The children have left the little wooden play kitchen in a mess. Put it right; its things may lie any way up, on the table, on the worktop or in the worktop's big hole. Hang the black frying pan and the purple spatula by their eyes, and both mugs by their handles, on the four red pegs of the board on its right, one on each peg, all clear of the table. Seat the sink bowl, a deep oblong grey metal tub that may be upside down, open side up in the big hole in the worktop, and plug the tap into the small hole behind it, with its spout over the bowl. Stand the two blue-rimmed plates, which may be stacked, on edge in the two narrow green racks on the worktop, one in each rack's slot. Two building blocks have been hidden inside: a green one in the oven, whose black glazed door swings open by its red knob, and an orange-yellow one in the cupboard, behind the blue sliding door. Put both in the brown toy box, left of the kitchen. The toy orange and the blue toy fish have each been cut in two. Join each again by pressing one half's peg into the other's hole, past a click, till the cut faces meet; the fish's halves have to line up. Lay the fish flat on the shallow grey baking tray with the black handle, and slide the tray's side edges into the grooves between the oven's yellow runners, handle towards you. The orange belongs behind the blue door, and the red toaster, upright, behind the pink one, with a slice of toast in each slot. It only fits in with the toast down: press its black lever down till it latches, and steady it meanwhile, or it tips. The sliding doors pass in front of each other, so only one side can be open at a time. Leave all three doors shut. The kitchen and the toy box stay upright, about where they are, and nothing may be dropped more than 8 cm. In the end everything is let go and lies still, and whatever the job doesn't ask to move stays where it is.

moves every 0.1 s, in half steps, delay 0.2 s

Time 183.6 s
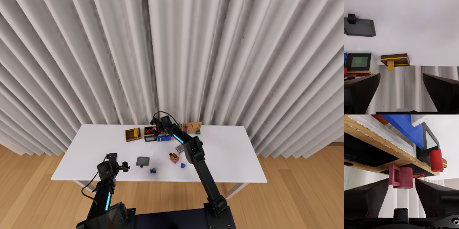C547 R464729423436564543444500417041 L416719351493564576400500491067

R498496500500502500488
R498496500500502500488
R500480500500502500488
R500462500
R498448500
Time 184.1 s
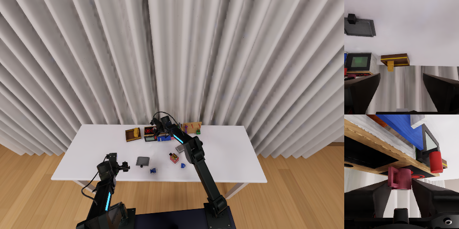C547 R464730423437565543444500417031 L416719351493564576400500491067

R498444500
R500468498
R502490498
hold
hold
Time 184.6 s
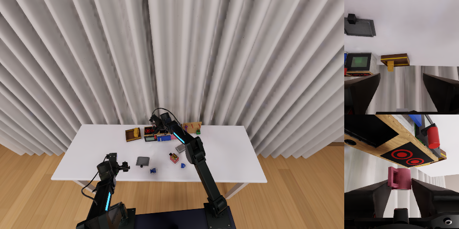C547 R464721423437564543444500417031 L416719351493564576400500491067

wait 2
R527492488501494486490
R554486476502488472490
R550486482502490476490
R555492486504490478490
R566502481502490476490
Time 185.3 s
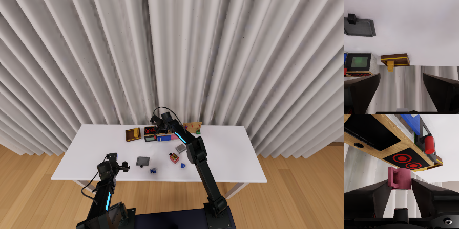C547 R469719421441570541447505415031 L416719351493564576400500491067

R574500480502488474490
R577494486504488474490
R579498486502488474490
R581502484502488474490
R551502490501492484490
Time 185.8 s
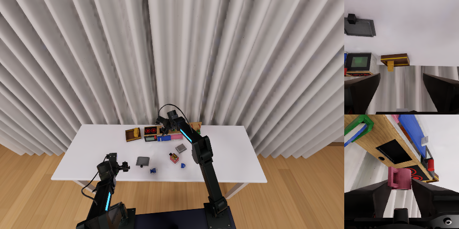C547 R483718417451578538454514412031 L416719351493564576400500491067

R551502492501492486490
R561504489501490482490
R579502488502490478490
R557500494501494484490
R554502496501492486490
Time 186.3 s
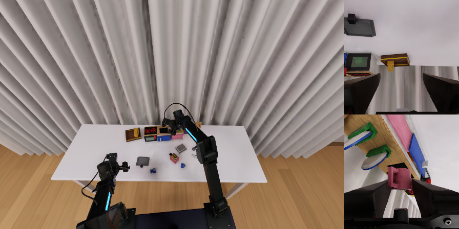C547 R499718415461585536464522409031 L416719351493564576400500491067

R559506491501490484490
R577506492502490480490
R556502496501494484490
R554504496499492484490
R559506495499488482490
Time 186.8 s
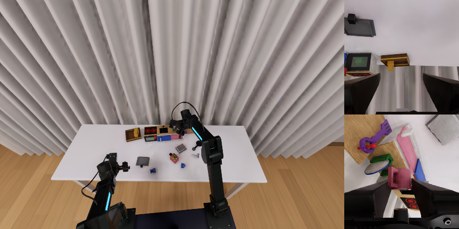C547 R514719414471589536471527408031 L416719351493564576400500491067

R577508496500488478490
R556506496501492484490
R554508496501492484490
R558508499501488482490
R576510504502488476490
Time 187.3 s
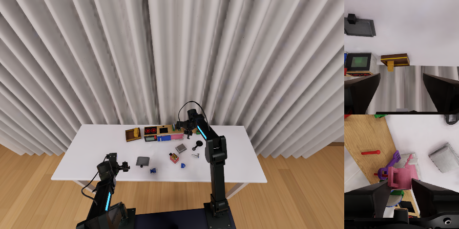C547 R528720414482592535481531407031 L416719351493564576400500491067

R580514506500488474490
R566514505500488476490
R546516504500488480490
R538514503499490482490
R524510502499494490490
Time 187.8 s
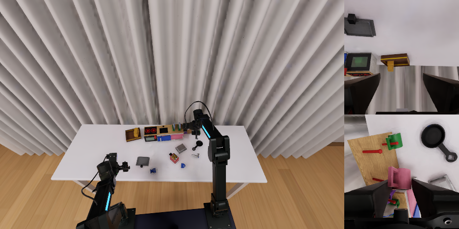C547 R544722416495593535494535407031 L416719351493564576400500491067

R518512503499494490490
R516512505499494490490
R518512505499494488490
R516510505499496490490
R516510505499496490490
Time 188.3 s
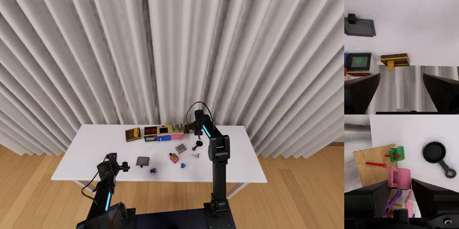C547 R549725417503593536502535407031 L416719351493564576400500491067

R514510505501496490490
R514510505501494490490
R510508503498496494490
R506506498
R504504496
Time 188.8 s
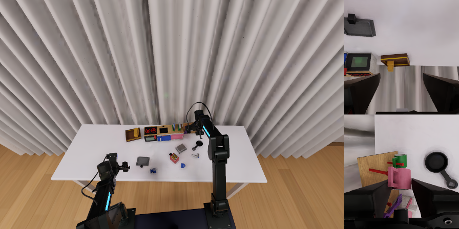C547 R552726419509593537508536407031 L416719351493564576400500491067

R502504496
R500504496
R500504496
hold
hold
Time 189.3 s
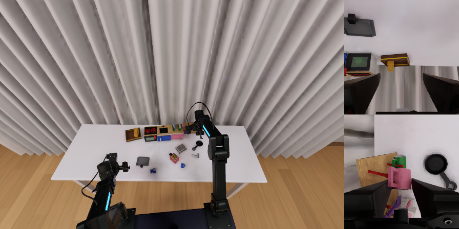C547 R553726419509593536509535407032 L416719351493564576400500491067

hold
R497502508
R497504518
R496506522
R496506522
R497502512
R497502510
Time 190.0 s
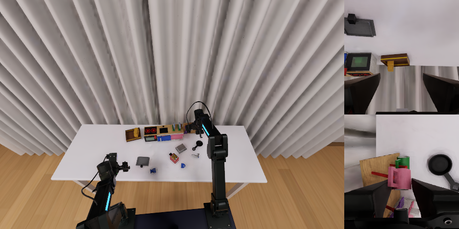C547 R552727422510593536509535407032 L416719351493564576400500491067

R497502514
R497504516
R497506512
R497506512
R497508512
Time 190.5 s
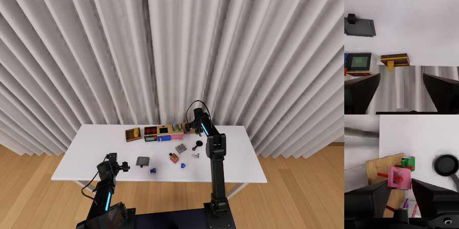C547 R552728425510593536509535407032 L416719351493564576400500491067

R498506506
hold
hold
hold
R500500502502500500514
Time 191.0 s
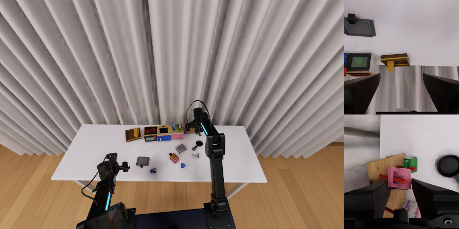C547 R552729427510593535509535407032 L416719351493564576400500491067

R500500502500500500514
R500498502500500500511
hold
hold
hold
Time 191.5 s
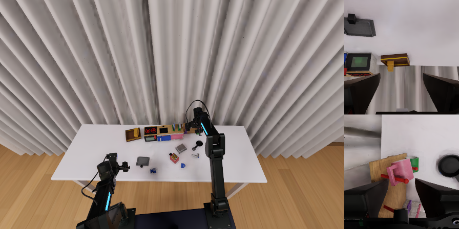C547 R552729427510593536509535407044 L416719351493564576400500491067

hold
hold
hold
R498486494
R497472488
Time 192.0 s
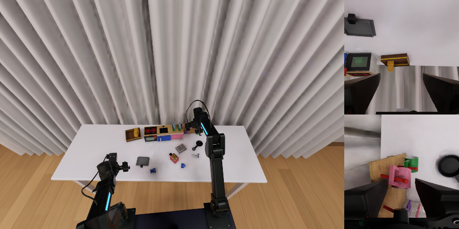C547 R552729427510593536509535407044 L416719351493564576400500491067

R495460484
R493452485
R492462475494486500483
R493470465486474497483
R494490455482466497490
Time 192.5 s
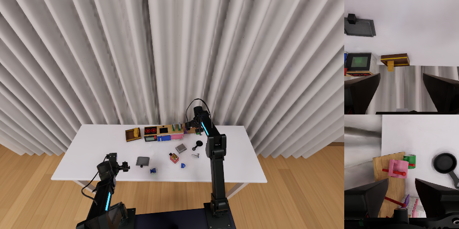C547 R551723424509593535510534406041 L416719351493564576400500491067

R496510452482464497500
R496534450482464497500
R496546450482462497500
R496554454484464497500
R495556459484466499500
